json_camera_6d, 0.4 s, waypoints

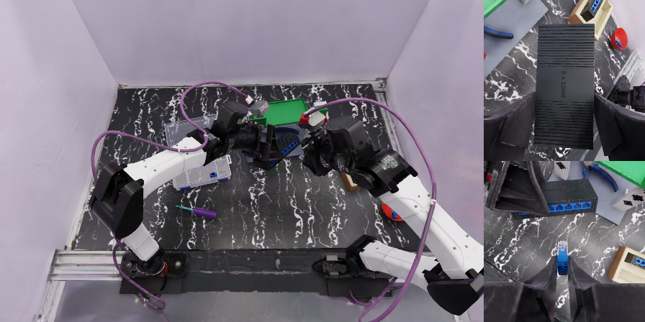R 176 -5 789, -42 -21 89, 79 -56 24, 12. L 88 -27 884, 80 -2 60, 59 20 -78, 67. Camera 939, -2 -51 -86
{"right": {"position": [0.176, -0.005, 0.789], "rotation": [-0.446, -0.803, -0.396, 0.792, -0.559, 0.243], "gripper": 0.012}, "left": {"position": [0.088, -0.027, 0.884], "rotation": [0.110, -0.979, -0.173, 0.591, 0.204, -0.780], "gripper": 0.067}}

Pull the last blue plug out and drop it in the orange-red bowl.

{"right": {"position": [0.177, -0.003, 0.788], "rotation": [-0.446, -0.809, -0.383, 0.796, -0.554, 0.244], "gripper": 0.000}, "left": {"position": [0.099, -0.019, 0.872], "rotation": [0.139, -0.973, -0.183, 0.530, 0.229, -0.816], "gripper": 0.050}}
